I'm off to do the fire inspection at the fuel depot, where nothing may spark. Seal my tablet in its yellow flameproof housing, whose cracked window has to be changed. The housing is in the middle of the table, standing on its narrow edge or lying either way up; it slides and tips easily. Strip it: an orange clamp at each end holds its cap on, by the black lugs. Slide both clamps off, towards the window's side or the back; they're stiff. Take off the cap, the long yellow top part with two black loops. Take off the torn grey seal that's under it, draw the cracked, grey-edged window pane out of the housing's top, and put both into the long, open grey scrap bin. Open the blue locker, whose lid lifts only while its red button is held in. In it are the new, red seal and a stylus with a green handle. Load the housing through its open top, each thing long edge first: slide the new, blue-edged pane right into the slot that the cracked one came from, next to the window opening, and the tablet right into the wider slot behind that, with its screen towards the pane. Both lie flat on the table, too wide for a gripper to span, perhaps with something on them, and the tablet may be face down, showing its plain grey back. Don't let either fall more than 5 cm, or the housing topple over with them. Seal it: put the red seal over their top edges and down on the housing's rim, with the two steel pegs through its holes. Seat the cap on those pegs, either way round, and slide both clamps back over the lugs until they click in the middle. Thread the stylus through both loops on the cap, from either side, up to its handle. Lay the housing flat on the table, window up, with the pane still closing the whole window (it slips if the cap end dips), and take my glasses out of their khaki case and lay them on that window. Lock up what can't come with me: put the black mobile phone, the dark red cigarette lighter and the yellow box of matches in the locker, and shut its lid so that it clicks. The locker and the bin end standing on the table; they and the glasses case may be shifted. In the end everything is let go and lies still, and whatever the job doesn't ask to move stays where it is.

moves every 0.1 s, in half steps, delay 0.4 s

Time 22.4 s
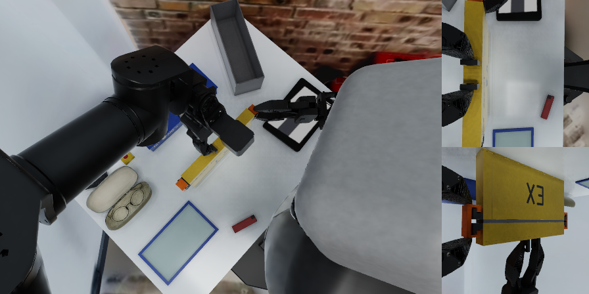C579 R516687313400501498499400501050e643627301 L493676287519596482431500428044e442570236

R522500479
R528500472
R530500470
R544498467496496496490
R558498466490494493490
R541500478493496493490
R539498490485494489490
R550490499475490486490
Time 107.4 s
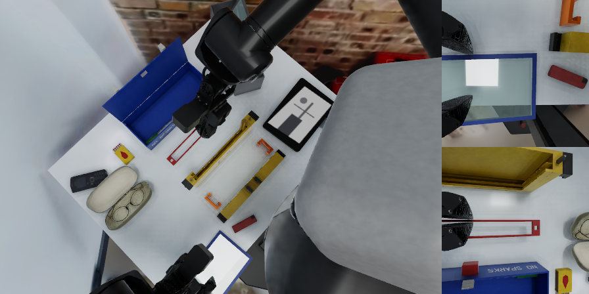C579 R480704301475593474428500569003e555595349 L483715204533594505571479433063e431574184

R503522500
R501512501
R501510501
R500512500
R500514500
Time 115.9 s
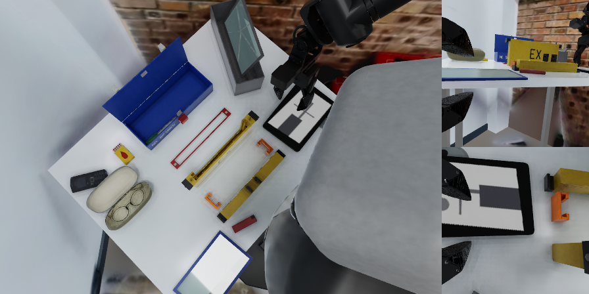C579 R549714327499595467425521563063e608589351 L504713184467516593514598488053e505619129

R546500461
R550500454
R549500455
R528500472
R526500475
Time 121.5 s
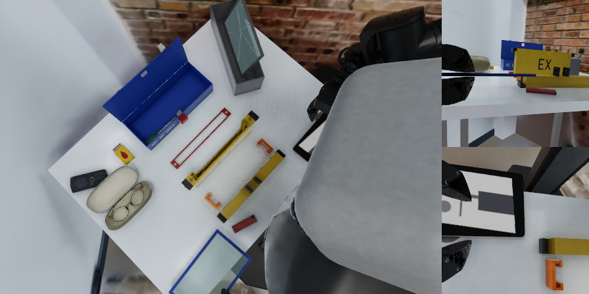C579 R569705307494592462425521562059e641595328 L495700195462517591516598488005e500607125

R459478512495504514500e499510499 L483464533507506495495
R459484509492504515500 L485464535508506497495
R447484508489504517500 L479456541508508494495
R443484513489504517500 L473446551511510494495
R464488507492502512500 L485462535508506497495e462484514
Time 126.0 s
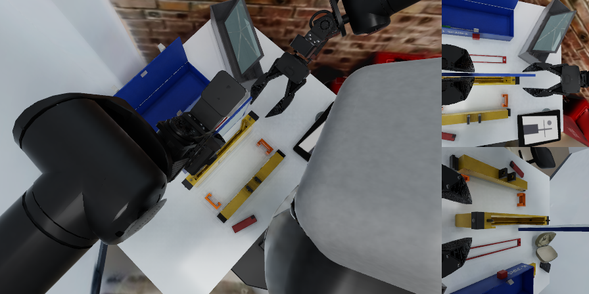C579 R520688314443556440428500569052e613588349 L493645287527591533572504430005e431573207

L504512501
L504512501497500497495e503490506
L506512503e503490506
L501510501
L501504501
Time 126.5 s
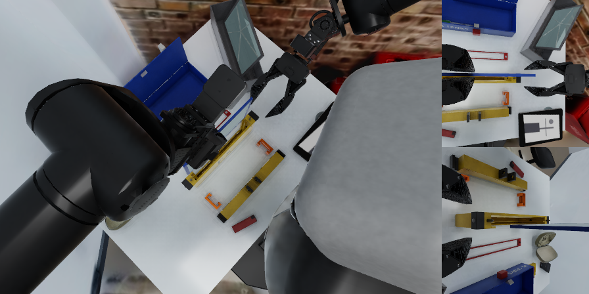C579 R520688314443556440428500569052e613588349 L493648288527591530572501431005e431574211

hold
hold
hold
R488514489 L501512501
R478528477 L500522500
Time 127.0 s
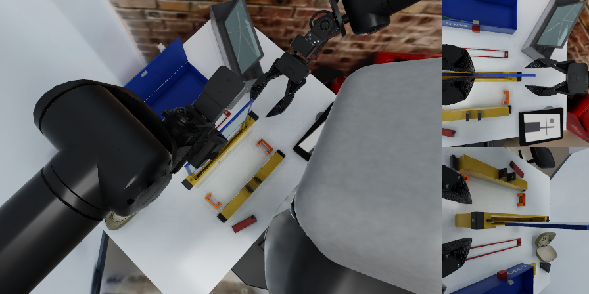C579 R520688314443556440428500569052e612588349 L494651288528592529572499431005e432574211

R480530471 L503528497
R486528477 L504524496
R486522482 L503518497
R492512490 L503510497
R494510492 L503504497
R493512493
R492510490
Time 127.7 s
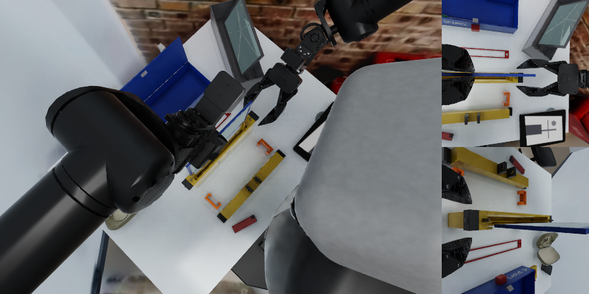C579 R516694309443556441428500569052e605591352 L494656289528591529572500431005e431576212

R494508492
R495508493
R494510495
R494510495
R496506496
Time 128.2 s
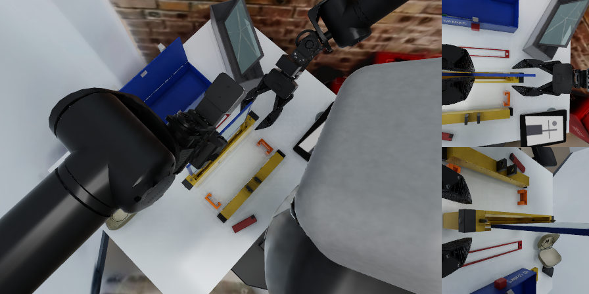C579 R514697307443556440428500569052e601593353 L494656288528591529572500431005e431577212

R499502499500500500495
R500500500499500501495
R500500500500500500491
R500502500500500500491
R499498499500500500491
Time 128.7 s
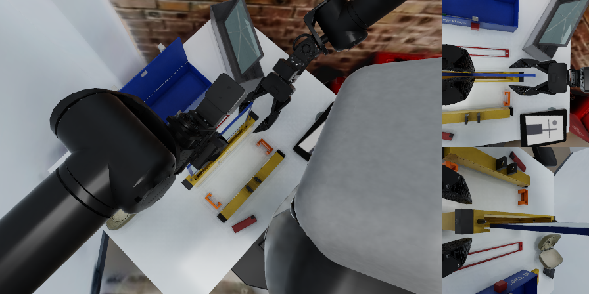C579 R513699305443556440428500569052e598594353 L494656288528591529572500431005e431577212

R500500500500500500491
R500498500500500500491
R501500501500500500491
R501500501500500500491
R500500500500500500492
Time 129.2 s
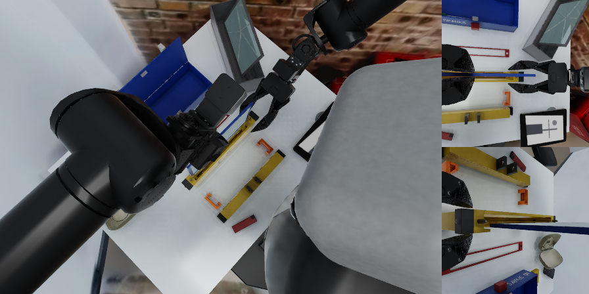C579 R512699305443556440428500569039e598594353 L494656288528591529572499431005e431577212

R500502500500500500494
R500502500500500500495
R500502500500500500495
R500502500500500500506
hold
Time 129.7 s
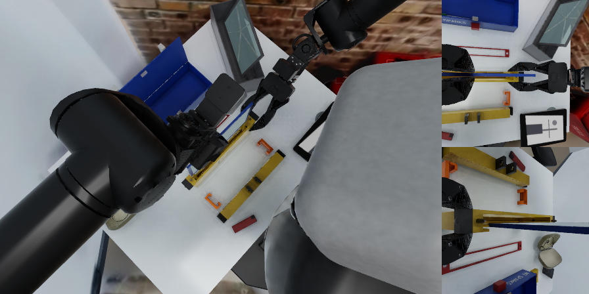C579 R512698305443556440428500569030e598594353 L494656288528591529572499431005e431577212

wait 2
L499502499501500499495
L499504499
L499504499
L500504500
L500506500
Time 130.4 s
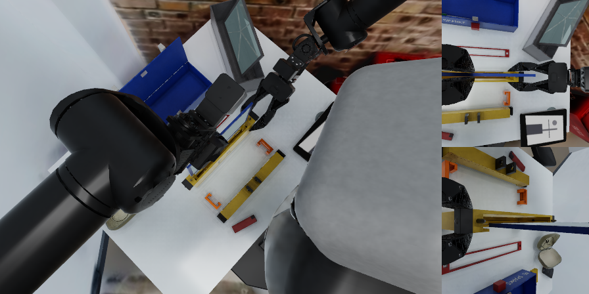C579 R512698305443556440428500569030e598594353 L494656288528591529572500431005e431577212

L500508500
L500510500
L500510500
L501508501
L503508500
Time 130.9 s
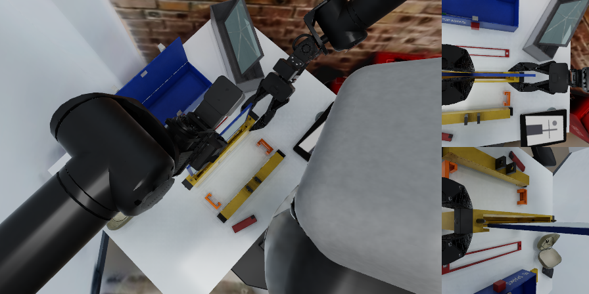C579 R512698305443556440428500569030e598594353 L494658288529591529572499431005e431578211

L504508501
L504510501
L503510503
L501510501
L503508500
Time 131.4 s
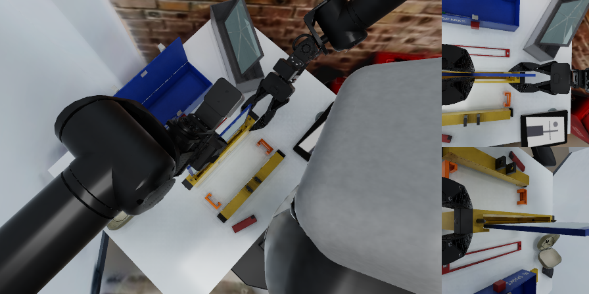C579 R512698305443556440428500569030e598594353 L494660288529591529572499431005e431579211

L503508500
L501510501
L501510501
L503506500
hold
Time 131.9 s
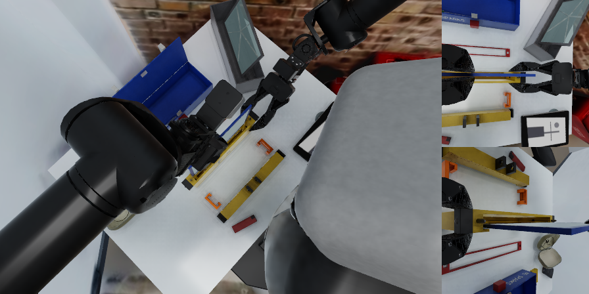C579 R512698305443556440428500569030e598594353 L494662288529591529572500431005e431580212

hold
hold
R501500501500500500514 L500512497504500496495
R501500501500500500507 L497522494505500494495
L495528490503498494495
L497526492
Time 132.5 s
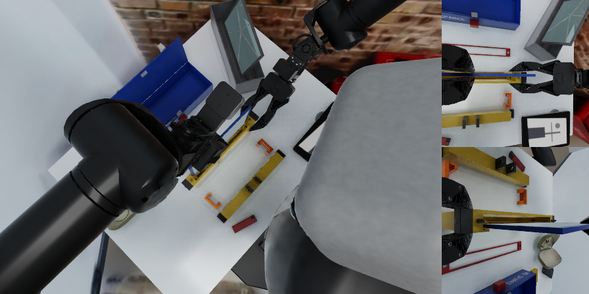C579 R512698305443556440428500569030e598594353 L494663289529591529572500431005e431582211

L498532493501500499495
L500536494
L500540494
L501542496500500497495
L500526497
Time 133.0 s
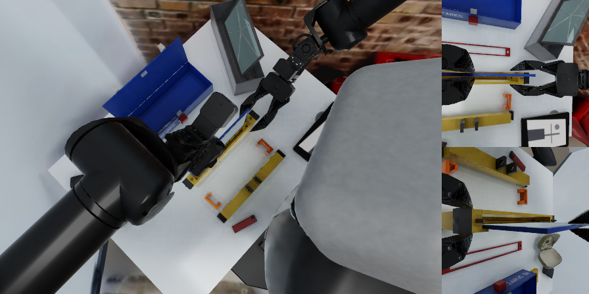C579 R512699305443556440428500569038e598594353 L494669288531589533572500431005e430586207

L498524496
L499524499
L498526496
L499514499
L499514499
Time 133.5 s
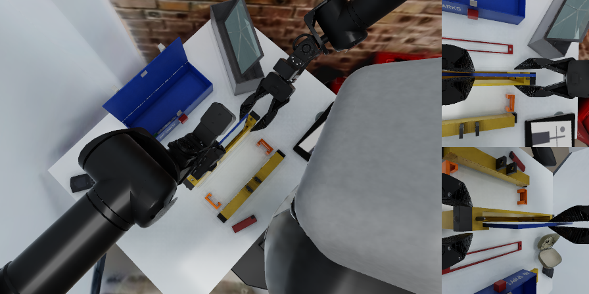C579 R512698305443556440428500569038e598594353 L494677288533589533572499431005e430591206

L500514500
L500514500
L500512500
L500514500
L500514500
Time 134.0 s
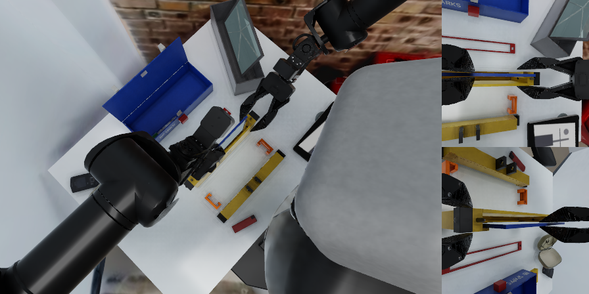C579 R512698305443556440428500569038e598594353 L494682287533589533572499431005e430594205

L500510500
hold
hold
hold
hold
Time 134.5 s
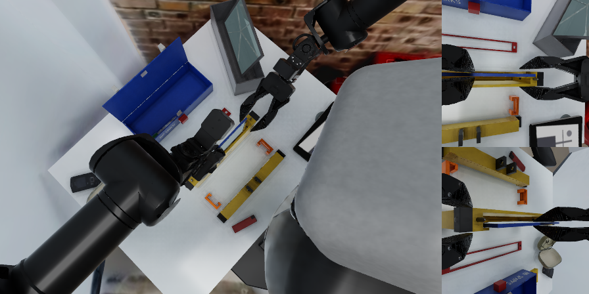C579 R512698305443556440428500569038e598594353 L494685287533589533572499431005e430595206

L500502500
L500504500
L500506500
L500508500
L499508499
L499508499
L500506500
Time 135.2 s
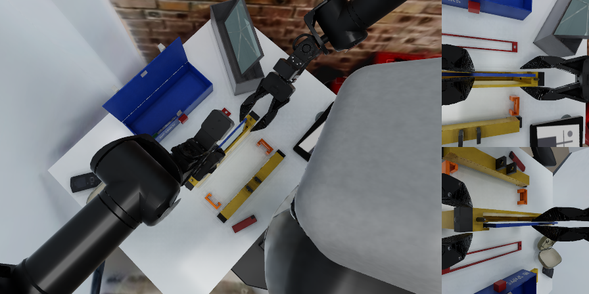C579 R512698305443556440428500569038e598594353 L494686287533589533572499431005e430596206

L499508499
L500500500
L500500500
hold
hold
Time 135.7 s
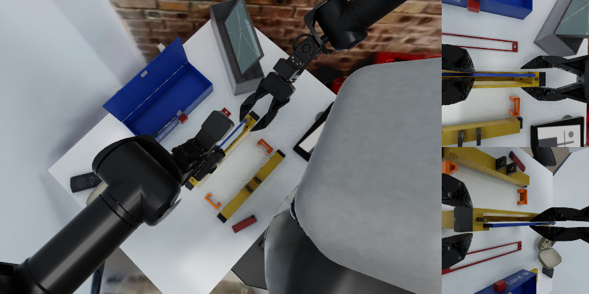C579 R512698305443556440428500569038e598594353 L494687287533588533572499431005e430596206

hold
hold
R515482516500500500515 L499500499500500500516
R533462532500500500514 L499500499500500500516
R536454544501502501511 L499500499500500500513
R518472527 L499500499500500500505
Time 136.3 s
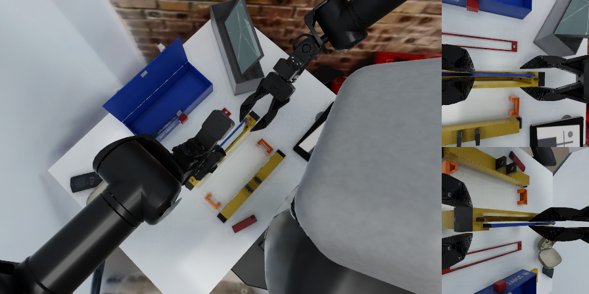C579 R512698305443556440428500569038e600594353 L494687288533588533572499431005e430597206

R532466527506502500500 L499456499
R560452533508500500500 L499410499
R560466514514504505500 L484426496511500497533
R552490485520504505500 L471468482515500492533
R551496465520504505500 L470494459511498488524
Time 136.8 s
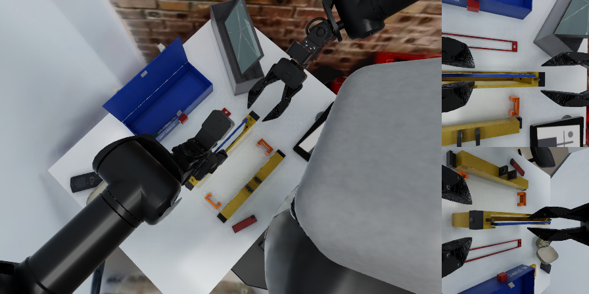C579 R520691312443556440428500569051e613591348 L494686287533589532572498431019e430596205

R520490483512504508500 L485498472507498493509
R529496483512504505500 L481514467507498490500
R551506476520502502500 L473526459515502484500
R562508465518504501500 L460540442513498482500
R537502480510502501500 L475528459505496488500
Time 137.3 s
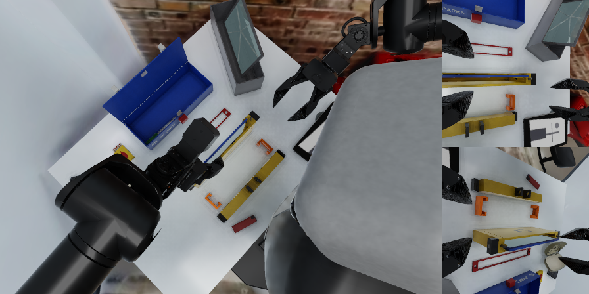C579 R536687311442564449428489569052e643598324 L489674283538584540572500431050e430591189

R537502480513502501500 L474526463507496490500
R551506476520502502500 L468526460515500487500
R562506465520504502500e529472388 L455542443512496484500
R540506480511504499500e516484428 L470530462505496488500
R539504481511504499500 L470530462505496488500
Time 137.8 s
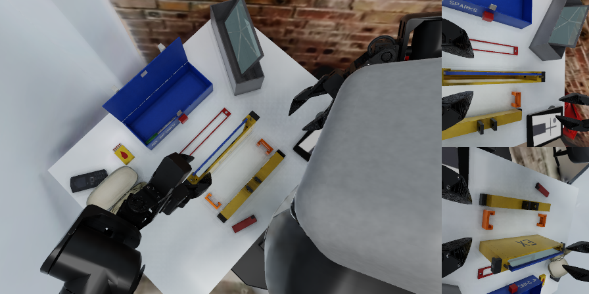C579 R547689305440569460429478567052e654598304 L483679275547574548571501430051e436594168

R553506475520502502500 L467526459515500487500
R565508467520504502500 L452544443513496485500
R540506480511502499500 L470530462507498490500
R542508481511502499500 L489520482
R553506475520502502500
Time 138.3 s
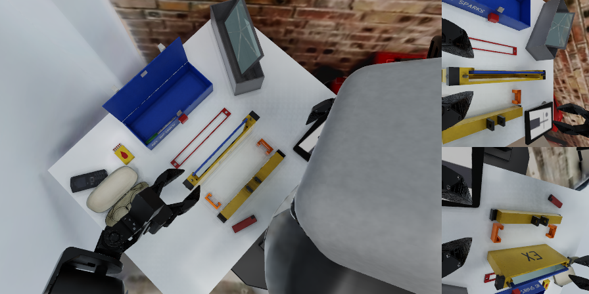C579 R560690299438574473431465563052e659593284 L475684266555561557571501430051e441596157

R569512468520504499500
R544506481511504499500
R543508482511504499500e483480444
R553510475520502502500
R568514470523504502500
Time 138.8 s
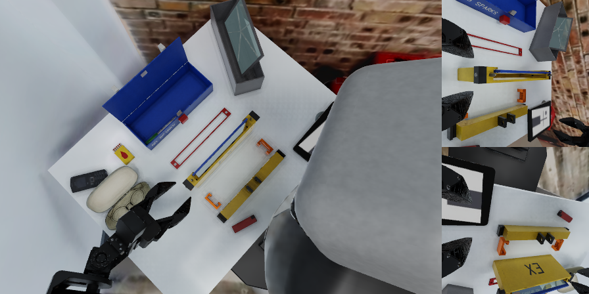C579 R572692292436576486432454557052e658584265 L470689260557556560572500431051e442597156

R542508481511504502500
R542512484513504504500e492474490
R553514478523502510500e490474488
R554516468516502506500
R546520479519504512500
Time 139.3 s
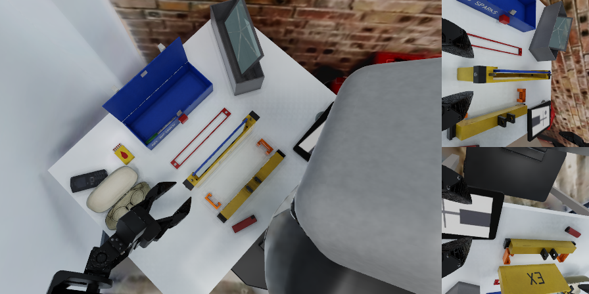C579 R585694285435576499434444551052e653578248 L470689260558556560572500431051e442597156

R545524487526502521500e504524504
R538534491524502524500e517542526
R524534489518498527500
R509536502518498530500
R501536514517498532500
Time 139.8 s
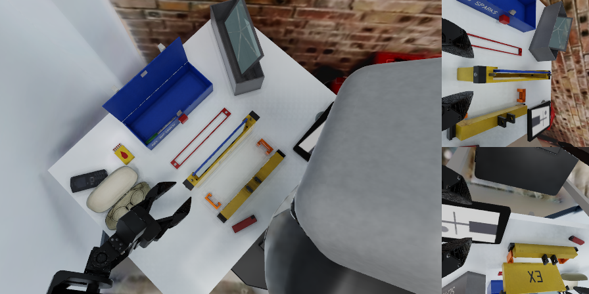C579 R596697281426566515443428538052e650578243 L470689260558555560572500431051e442597156

R495534517514498529500e506588541
R496530516511498524500e503576541
R495524509509498519500
R497516506506498511500
R497512506505498510500
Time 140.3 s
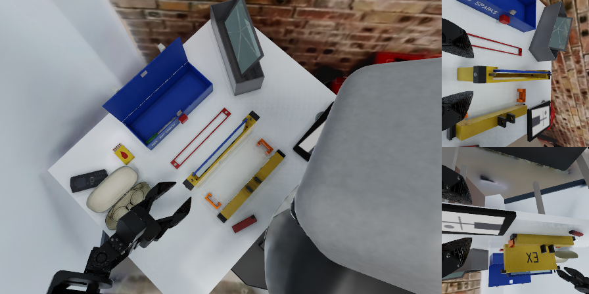C579 R600705281411540523465409523052e652595249 L470689260558555560572500431051e442597156

R499510507505498510500
R498512509506500511500
R498512509506500511500
R498514509505498510500
R498510509506498508500e493532523
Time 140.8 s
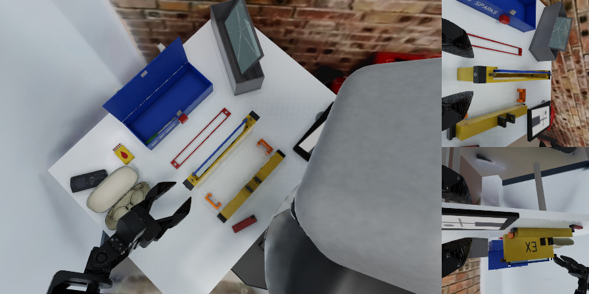C579 R600709283406525524478404517052e652609255 L470689260558555560572500431051e442597156

R499506507504500504500
hold
hold
hold
hold
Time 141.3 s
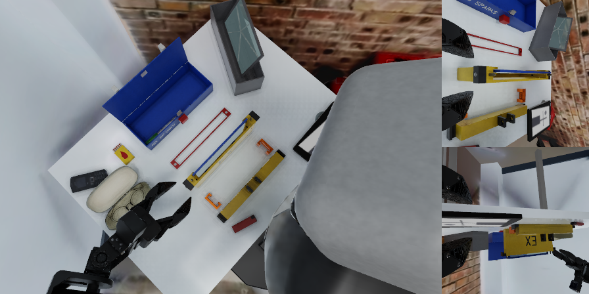C579 R599711285404516524486402512052e649617258 L470689260558555560572500431051e442597156

R488500513
R473502524
R469500528501502501500
R473498527
R480498519
R482496516
R487496515
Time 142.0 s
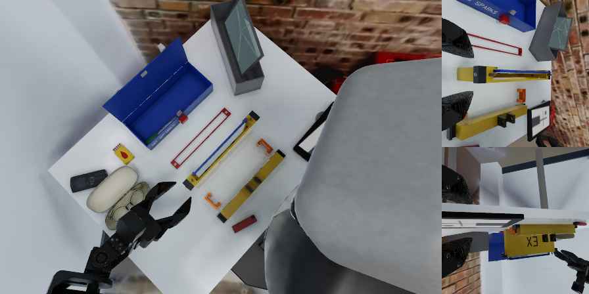C579 R596712287404516525486402512052e649617259 L470689260558555560572500431051e442597156

R489496512500502500500
R492496509
R495498506
R499492504
R500486503
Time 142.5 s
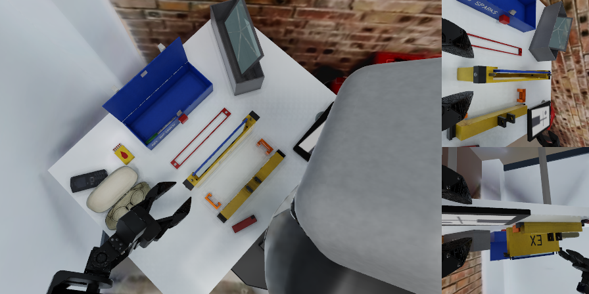C579 R591712291405516526487402512052e649618259 L470689260558555560572500431051e442597156

R503488500500500500460
R503494500500500500460
R501498501500500500460
R500498503500500500476
R500498503500500500489
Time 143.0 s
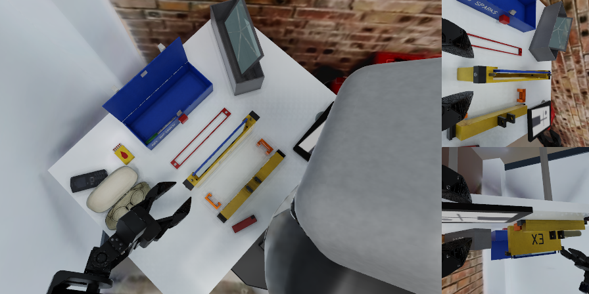C579 R590710292405516526487402512047e650616259 L470689260558555560572500431051e442597156

R500498503500500500491
R501498501500500500491
R500500500500500500491
hold
hold
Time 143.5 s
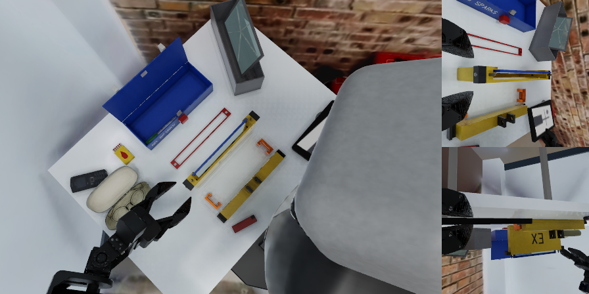C579 R590710292405516526487402512010e651614259 L470689260558555560572500431051e442597156

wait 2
R496454502
R494410503499498499491
R476398508490492491491
R455408513481488482491
R441408520479484481491
R439416520478482480491e520394559
R437418521476482481491e512404570
R436420517475480480491
R437420519476480478491
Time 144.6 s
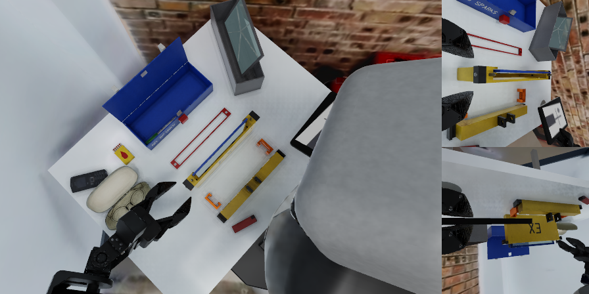C579 R583691296406528519477405521010e656593260 L470689260558555560572500431051e442597156

R439420520478480480491
R439422517478480480491
R437424519478480480491
R436424517476482478491
R434426516478482477491
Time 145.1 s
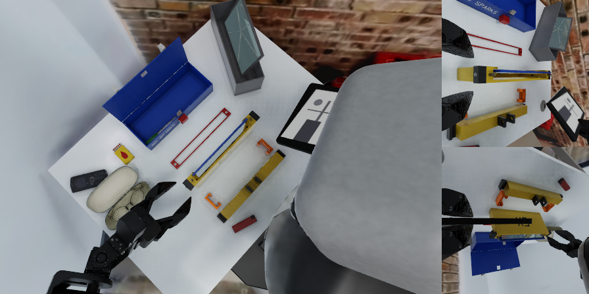C579 R567671302412548497454419537010e658570277 L470689260558555560572500431051e442597156

R427430509479484475491e480484563
R421434504482488475491e482498562
R426444492486492479491
R433458485489494479491
R440466483489496482491
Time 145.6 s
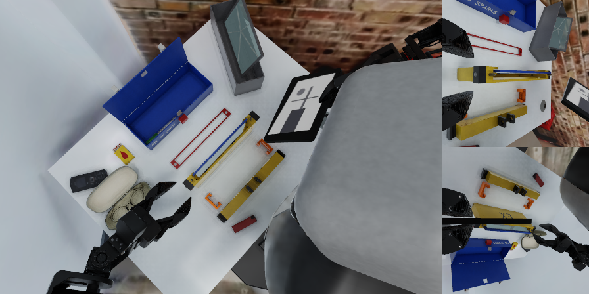C579 R550652308427562473433442546010e653559297 L470689260558555560572500431051e442597156

R437470477494498483491
R437478475496502480491
R433476466498502482491
R435482462501504482491
R433486458502504483491
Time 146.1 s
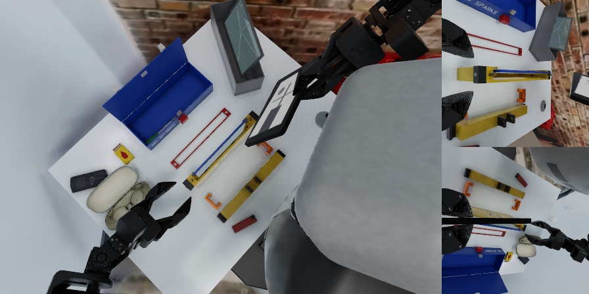C579 R533642307442572462422465552010e647562314 L470689260558555560572500431051e442597156

R431486456502504486491e321632632
R426486454502508486491e270604613
R424486453503508481491e242558579
R428488454505506480491e260510538
R434490459502504486491
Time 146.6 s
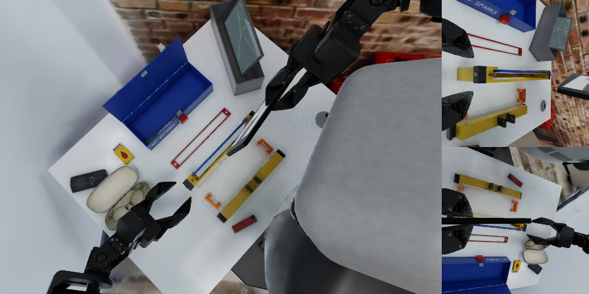C579 R519640300455582464421483559010e626581340 L470689260558555560572500431051e442597156

R446498473502508486491
R461504481502508486491e436432493
R468504485501506487491e462430495
R478504494502506491491
R489510498
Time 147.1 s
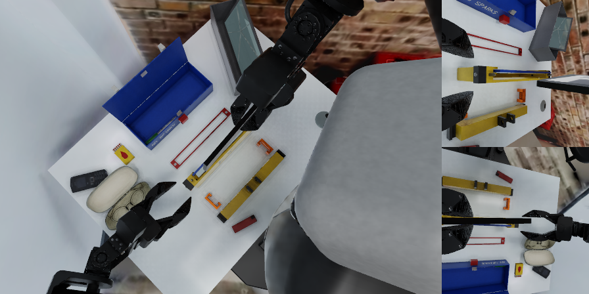C579 R502640289466589469425494566010e576592354 L470689260558555560572500431051e442597156

R493516499
R496516499e508472500
R497514497e511462499
R499512507503500497491
R497512503
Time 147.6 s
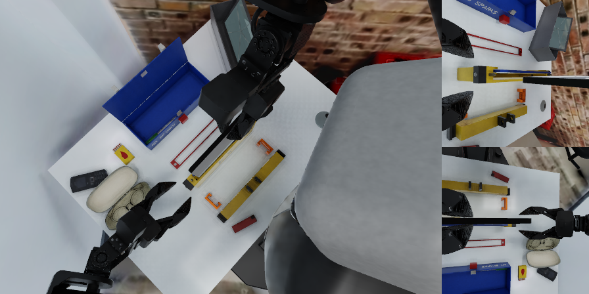C579 R497641286472591471427499569010e566581353 L470689260558555560572500431051e442597156

R496512499
R497508500e504478498
R499504499e504476498
R499500507
hold
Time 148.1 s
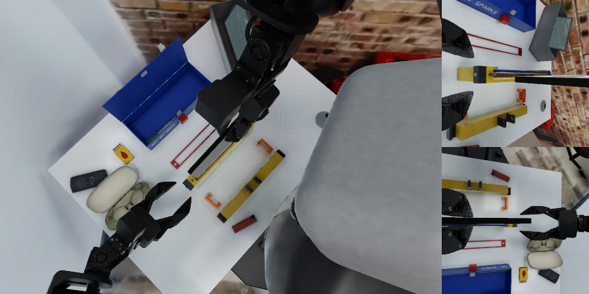C579 R496645285473592471427500569010e567577353 L470689260558555560572500431051e442597156

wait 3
R497514500 L510514509
R494528500501502499491 L521526522
R500522497 L518520513
R501518496e501494499 L515520511
R500520497e504494501 L512524514
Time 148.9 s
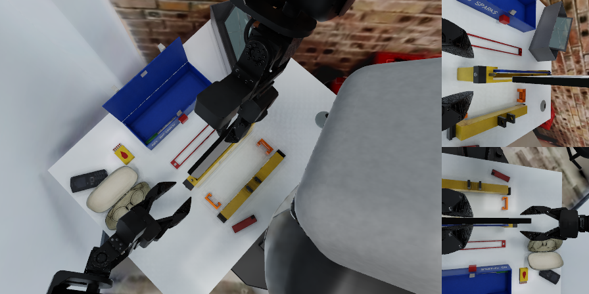C579 R496646285473592471427500569010e568575353 L470689260557555560572500431051e442597157

R504522501 L518522513
R501512499 L509514505
R501506499 L507512504
R501502499 L506512505
L507512507
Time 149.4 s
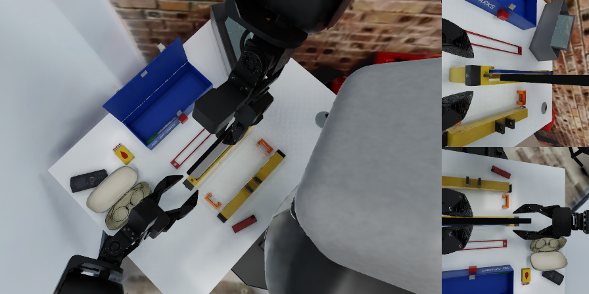C579 R495652286473592472428500569010e567576353 L475694265558555560572500431051e440601162

L506512505
L506512505
L507512504
Re503490500 L506510505
Re503488500 L503508503
